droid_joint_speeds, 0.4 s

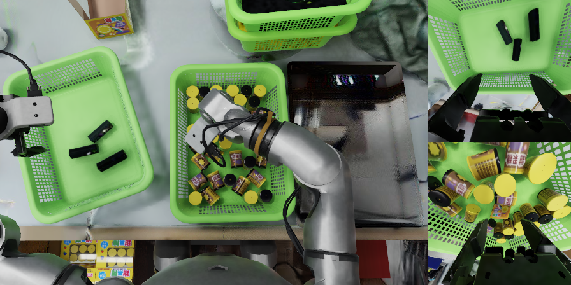R joints -91 -21 90 26 -3 15 75, 335 -29 68, 17 -17 -97, 70 72 0, 59. L joints -85 82 -86 47 -22 -9 -84, 291 356 138, 11 -12 -99, -97 -25 -8, 81. Camera 145 9 708, 21 -1 -98, 0 -100 1

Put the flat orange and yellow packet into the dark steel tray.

[0.19, 0.21, 0.08, 0.42, -0.03, -0.13, -0.17, 0.26, 0.00, 0.00, 0.00, 0.00, 0.00, 0.00, 0.00, 0.00]
